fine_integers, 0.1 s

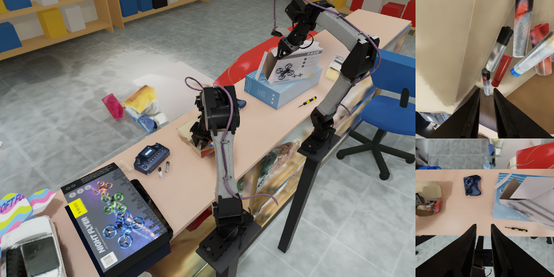R 275 -354 304, 47 2 -88, 0 -100 -2, 23. L 345 82 29, 18 13 -97, -92 -34 -22, 21. Camera -289 714 857, 51 -55 -66, -73 -68 0
27490,-35423,30386,-30345,-9,-7503,2314,34477,8211,2868,-24034,16673,-1065,2135

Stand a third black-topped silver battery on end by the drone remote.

27473,-35408,30386,-30341,-12,-7499,2310,34313,8483,1641,-23919,16767,-793,2108
